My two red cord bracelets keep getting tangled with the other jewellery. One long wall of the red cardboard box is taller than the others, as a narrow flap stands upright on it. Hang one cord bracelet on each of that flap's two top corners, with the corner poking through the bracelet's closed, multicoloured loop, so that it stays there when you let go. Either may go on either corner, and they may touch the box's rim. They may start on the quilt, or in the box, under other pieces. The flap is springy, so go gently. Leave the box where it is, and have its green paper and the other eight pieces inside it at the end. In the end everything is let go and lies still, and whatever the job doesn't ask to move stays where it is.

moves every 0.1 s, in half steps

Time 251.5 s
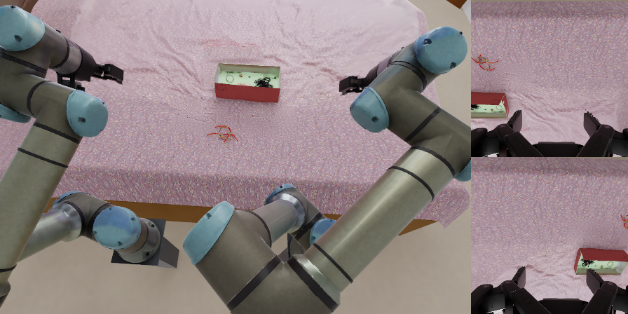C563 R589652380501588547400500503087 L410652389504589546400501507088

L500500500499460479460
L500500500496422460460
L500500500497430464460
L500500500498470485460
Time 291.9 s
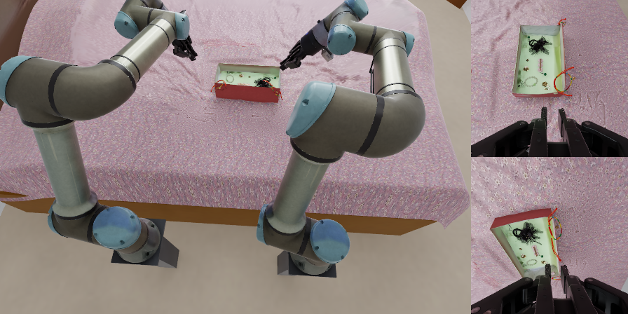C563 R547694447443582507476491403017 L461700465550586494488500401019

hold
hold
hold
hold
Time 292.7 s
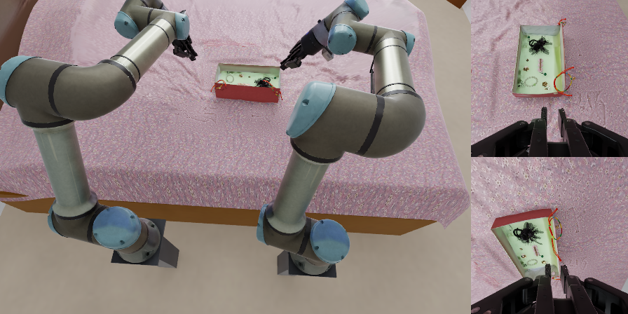C563 R547694447443582507476492403017 L461700465550586494488500401019

hold
hold
hold
hold
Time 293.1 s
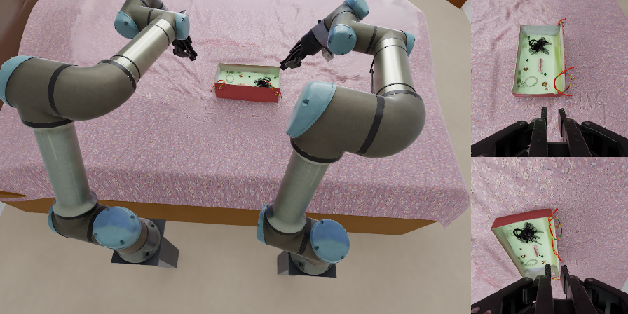C563 R547694447443582507476491403017 L461700465550586494488500401019

done
